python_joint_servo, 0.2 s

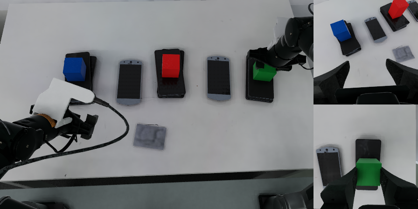R joints -2 106 -71 -4 48 8, 386 -317 66, 22 -4 -97, -15 -99 0, 48. L joints -22 57 -29 -7 29 6, 230 196 118, 52 -21 -83, -38 -93 0, 93. Camera -13 11 728, 40 -2 -92, -2 -100 1
right.servo_j([-0.032, 1.855, -1.239, -0.077, 0.841, 0.143])
right.gripper.move(0.048)
left.servo_j([-0.388, 1.003, -0.504, -0.119, 0.515, 0.102])
left.gripper.move(0.093)

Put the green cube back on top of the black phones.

right.servo_j([-0.032, 1.857, -1.240, -0.077, 0.841, 0.143])
right.gripper.move(0.045)
left.gripper.move(0.094)
